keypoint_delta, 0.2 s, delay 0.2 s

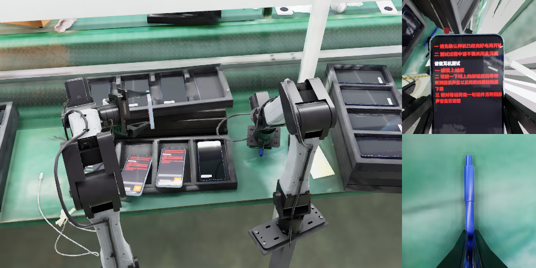R 195 977 969, 6 88 47, 99 -1 -11, 9. L -149 724 854, 83 22 52, -8 -87 49, 77. Camera 991, 0 69 72, 100 0 0

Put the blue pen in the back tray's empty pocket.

R500492501503495507494496508 L500500500502522487498477513
